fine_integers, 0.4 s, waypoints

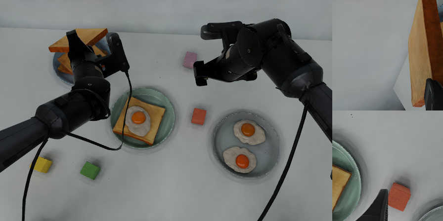R 399 -112 158, 22 14 -97, 21 -97 -9, 86. L 447 214 177, 78 38 -50, -46 -20 -86, 7. Camera 101 -3 697, 36 2 -93, 4 -100 0
39907,-11243,15772,-29885,-2963,-3526,8601,44662,21450,17655,-18214,11706,-6453,701

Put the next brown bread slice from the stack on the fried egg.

39922,-11265,15789,-29887,-2970,-3521,8588,39959,19060,17000,-15952,17624,-8541,610
